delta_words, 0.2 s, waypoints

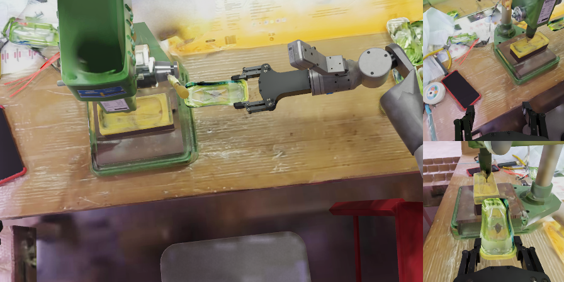R 55 862 314, -96 25 -7, -8 0 100, 48. L -368 719 53, 23 59 78, 96 1 -29, 72. Camera 969, 0 97 24, 100 0 0

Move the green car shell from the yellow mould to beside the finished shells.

R right 55 down 11 near 11 cw 12 close 13
